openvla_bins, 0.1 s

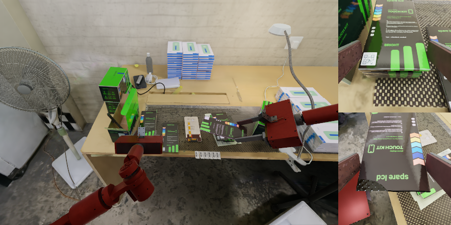R 264 69 598, -71 27 65, 35 -66 66, 78. L -104 92 717, 1 -18 98, 100 0 -1, 78. Base. Head 0 45. Camera 629, -1 -71 -71

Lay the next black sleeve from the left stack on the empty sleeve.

128 128 128 128 128 128 99 143 127 119 128 130 129 102 128 128 128 128 128
